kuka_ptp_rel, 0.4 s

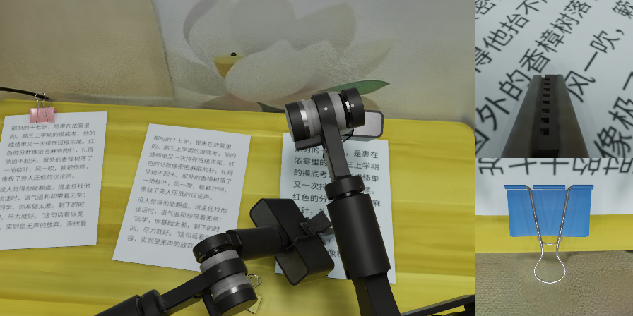R joints -59 109 78 -75 161 -83 18, 681 -168 58, 47 -2 -88, 4 100 1, 71. L joints -101 -108 153 -83 3 54 -6, 487 -165 19, 39 -67 -63, -86 -50 0, 0. Camera 59 -22 941, 53 2 -85, 4 -100 0

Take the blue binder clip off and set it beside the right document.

R: PTP_REL {A1 1.20, A2 0.65, A3 3.86, A4 8.23, A5 -1.56, A6 7.67, A7 -0.78}
R: GRIP(64.0)
